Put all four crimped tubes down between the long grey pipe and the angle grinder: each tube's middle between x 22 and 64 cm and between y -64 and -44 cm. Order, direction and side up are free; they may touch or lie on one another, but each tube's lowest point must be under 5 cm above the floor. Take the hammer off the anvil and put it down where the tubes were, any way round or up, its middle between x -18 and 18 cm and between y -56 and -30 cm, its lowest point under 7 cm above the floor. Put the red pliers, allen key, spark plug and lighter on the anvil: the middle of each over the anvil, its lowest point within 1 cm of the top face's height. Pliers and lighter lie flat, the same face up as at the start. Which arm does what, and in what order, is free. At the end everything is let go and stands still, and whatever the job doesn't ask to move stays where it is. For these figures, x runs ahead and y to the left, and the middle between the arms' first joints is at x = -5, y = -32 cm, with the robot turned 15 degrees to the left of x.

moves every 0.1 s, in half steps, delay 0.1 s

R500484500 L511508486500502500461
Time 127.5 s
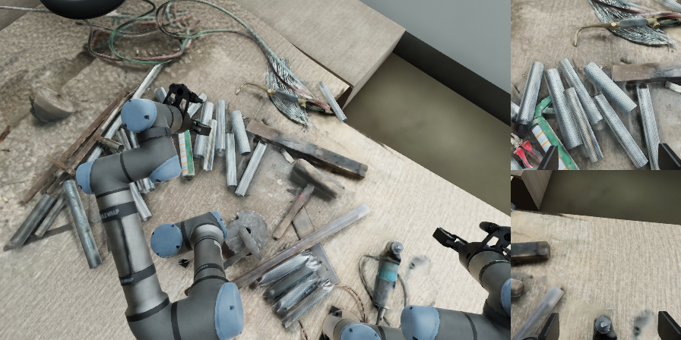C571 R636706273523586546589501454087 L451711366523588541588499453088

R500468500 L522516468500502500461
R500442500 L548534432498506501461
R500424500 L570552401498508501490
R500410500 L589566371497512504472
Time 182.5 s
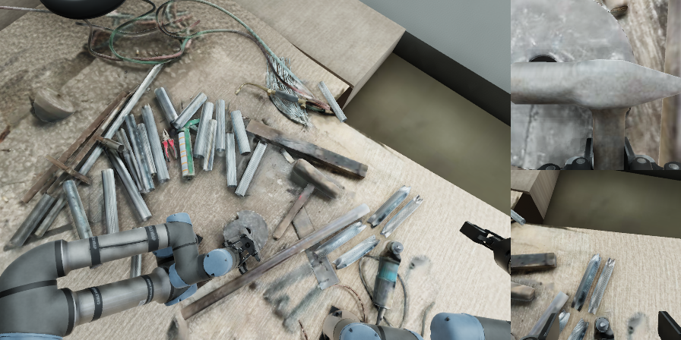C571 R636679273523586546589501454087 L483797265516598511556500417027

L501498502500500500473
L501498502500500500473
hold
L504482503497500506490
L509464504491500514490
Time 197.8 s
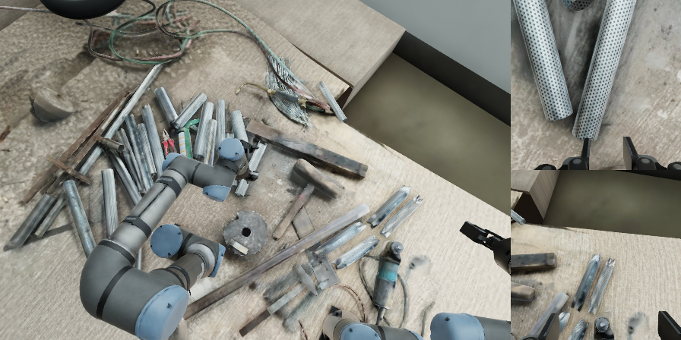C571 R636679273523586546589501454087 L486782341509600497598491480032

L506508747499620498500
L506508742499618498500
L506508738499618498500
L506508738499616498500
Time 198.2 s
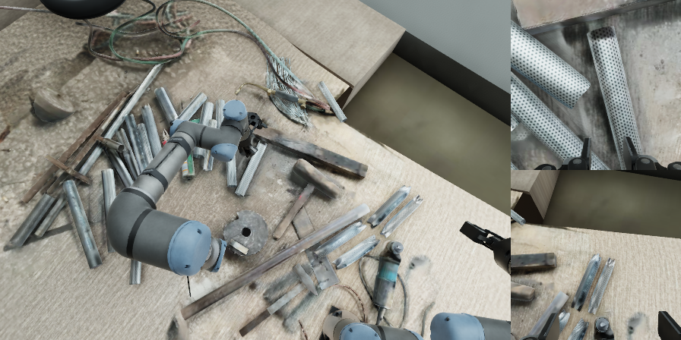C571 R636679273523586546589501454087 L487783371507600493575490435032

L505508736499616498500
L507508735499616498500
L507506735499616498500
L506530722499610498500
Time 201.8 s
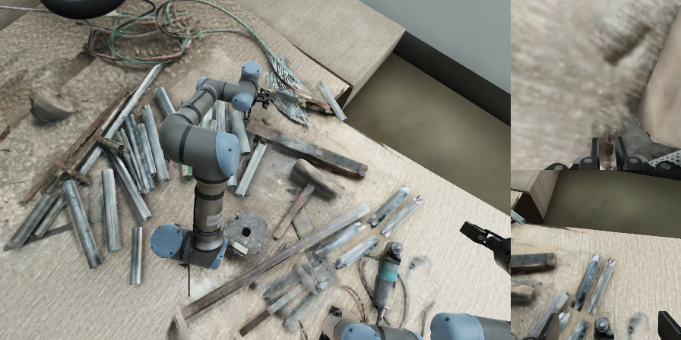C571 R636679273523586546589501454087 L487811427491599490493489401018

L500500500500500500483
L505486502500500500483
L513472503
L513428503
L511386503
L510354475
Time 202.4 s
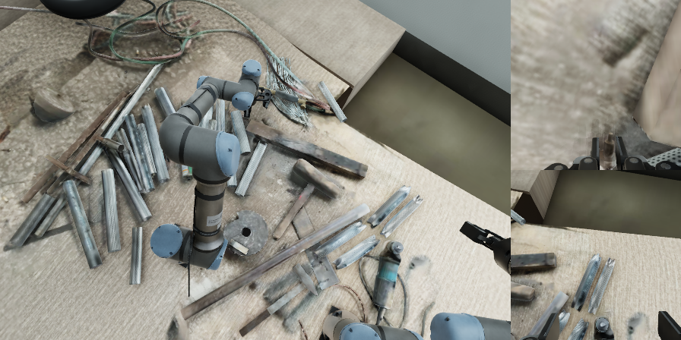C571 R636679273523586546589501454087 L488809427491599489493488401018

L508338446
L508368394502502499490
L511402350
L510440315502504499490
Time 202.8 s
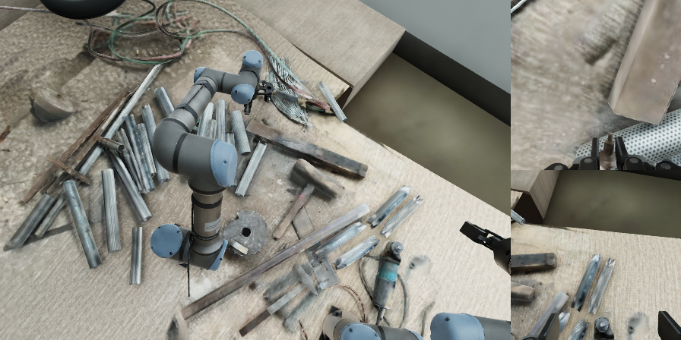C571 R636679273523586546589501454087 L489792422491599489493489401018

L512466296
L512480287502506499490
L513486282
L512490280
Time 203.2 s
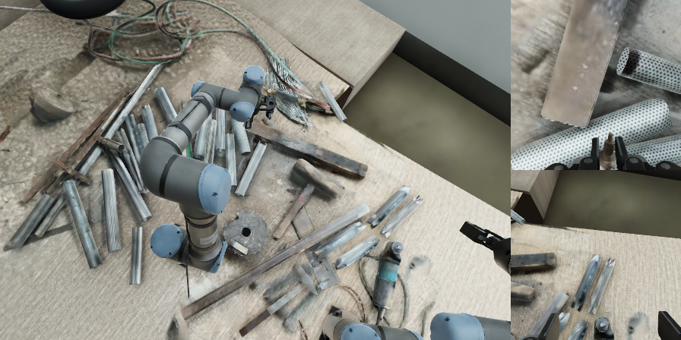C571 R636679273523586546589501454087 L490786398490599490491489401018

L512492280500504500490
L511492278
L511494278500504500490
L511494278
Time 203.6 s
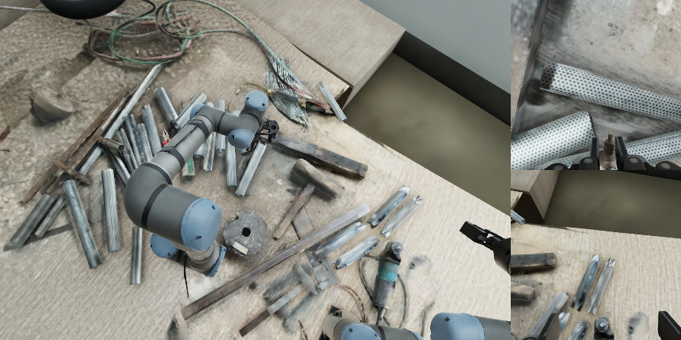C571 R636679273523586546589501454087 L492785372490599490489489401018

L511494278502506499490
L511494278
L510494279
L510494279500506500490
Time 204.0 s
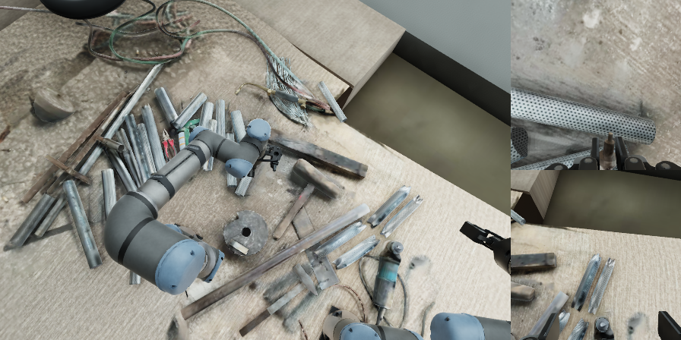C571 R636679273523586546589501454087 L493784346490599490488489401018

L510494279
L509494277
L509496277500504500490
L509496277
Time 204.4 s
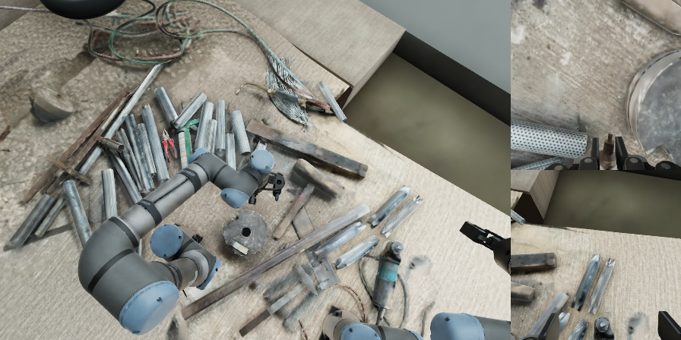C571 R636679273523586546589501454087 L495783319489599491486489402018

L509496277499504498490
L507502287
L507510296499504498490
L503534341
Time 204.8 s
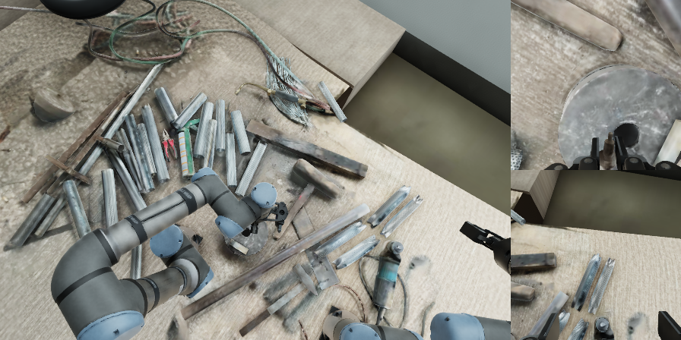C571 R636679273523586546589501454087 L496783293490599491484489402018

L502558382
L501564428
L501562459
L500552478
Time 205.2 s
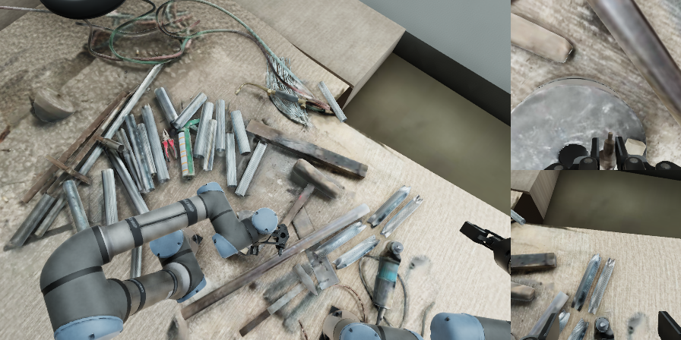C571 R636679273523586546589501454087 L497788277490599491483489402018

L501542488
L501530493
L500522496
L501514497500502500514
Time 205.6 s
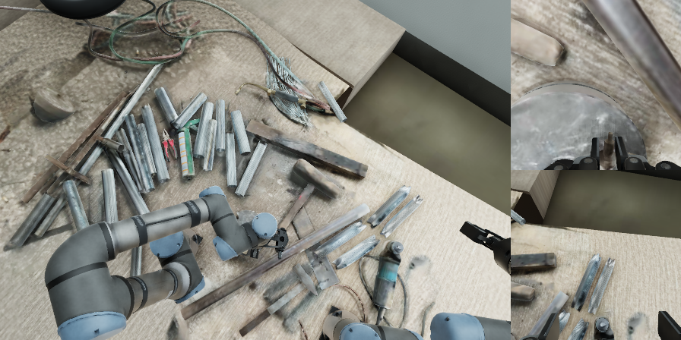C571 R636679273523586546589501454087 L497794275490599491483489402018

L499510498500502500510
L499506498500502500510
L500504500500500500510
L500502500500500500508
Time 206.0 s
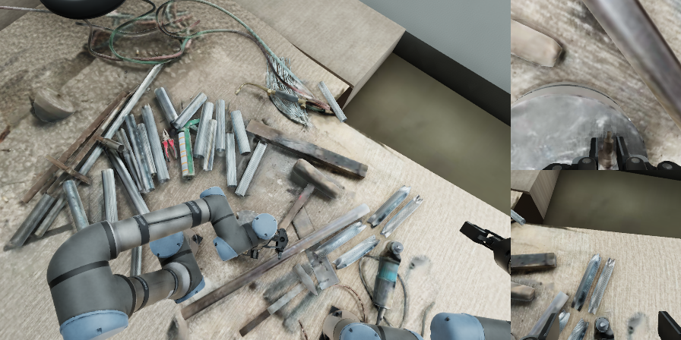C571 R636679273523586546589501454087 L497795275489599491483489402024

hold
hold
hold
hold
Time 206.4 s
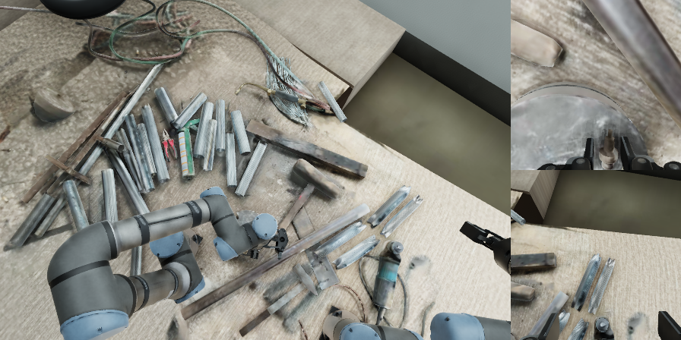C571 R636679273523586546589501454087 L497795275489599491483489402027

L503478501
L505458502
L499420528500492500500
L494390553502484499500
L471404601501466502500
L448428639501450502500
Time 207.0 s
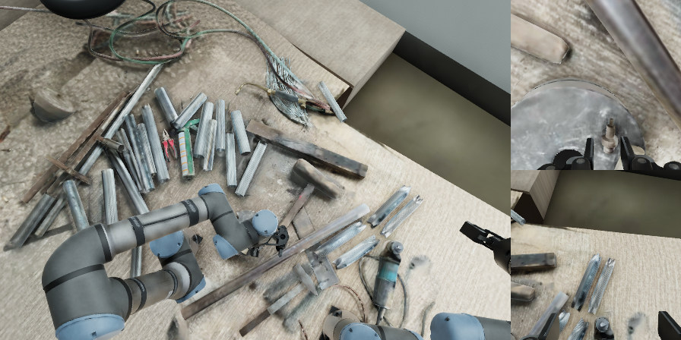C571 R636679273523586546589501454087 L496788278489599490486489402027

L429456672502438504500
L417478689502430504500
L410490697502426504500
L406496702502426504500
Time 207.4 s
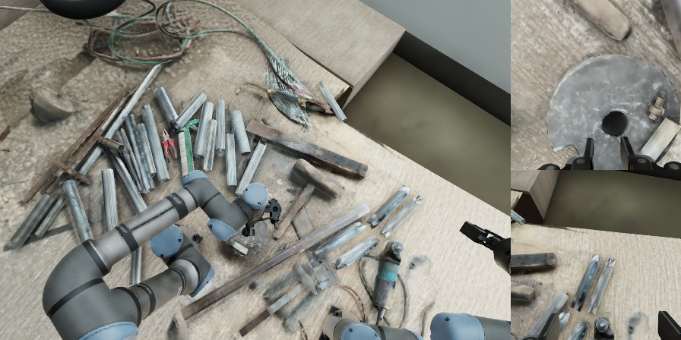C571 R636679273523586546589501454087 L489781297491599489509489401027

L404500702500424504500
L402502703500424504500
L404502707501424506500
L402502708503424505500
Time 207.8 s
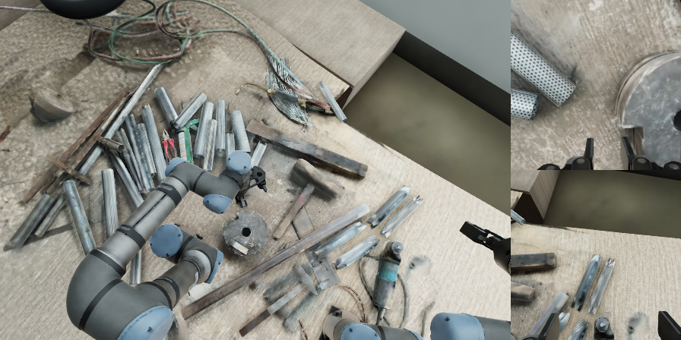C571 R636679273523586546589501454087 L479782321493599486540490409027

L402502708503422505500
L402502708503422505500
L402502708502422504500
L402502708502422504500
